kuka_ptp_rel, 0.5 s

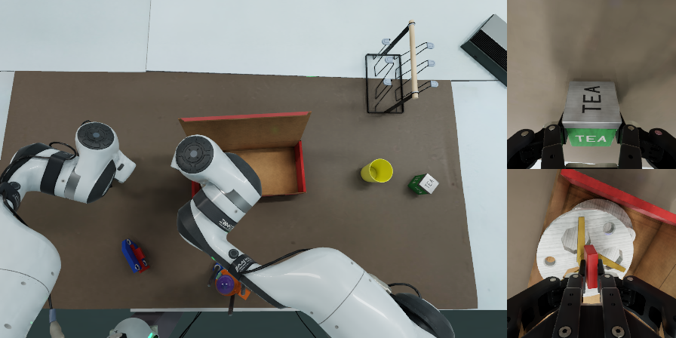R joints 35 41 11 -68 -9 109 -68, 552 97 105, 1 -1 -100, 90 43 0, 15. L joints -27 21 23 -115 21 125 58, 565 489 29, -13 43 -89, -96 -28 0, 50. Camera 458 11 882, 15 -2 -99, 1 -100 2

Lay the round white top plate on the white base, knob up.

R: PTP_REL {A1 -0.05, A2 -0.04, A3 0.00, A4 -0.19, A5 0.01, A6 0.14, A7 -0.01}
R: GRIP(0.3)
L: PTP_REL {A1 -0.06, A2 -0.09, A3 0.05, A4 -0.12, A5 0.03, A6 0.01, A7 -0.03}
L: GRIP(9.7)
